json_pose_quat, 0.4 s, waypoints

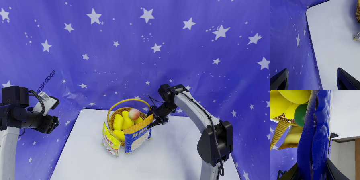R 302 -76 210, -25 69 -67, -86 -48 -17, 30. L 272 358 320, 51 1 -86, -33 -92 -21, 68. Camera -71 3 842, 70 -3 -71, -4 -100 0
{"right": {"position": [0.302, -0.076, 0.210], "rotation": [0.270, -0.807, 0.431, 0.302], "gripper": 0.030}, "left": {"position": [0.272, 0.358, 0.320], "rotation": [0.058, -0.946, 0.189, -0.257], "gripper": 0.068}}

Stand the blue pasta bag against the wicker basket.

{"right": {"position": [0.307, -0.078, 0.196], "rotation": [0.266, -0.813, 0.425, 0.296], "gripper": 0.000}, "left": {"position": [0.273, 0.358, 0.320], "rotation": [0.057, -0.946, 0.190, -0.257], "gripper": 0.069}}
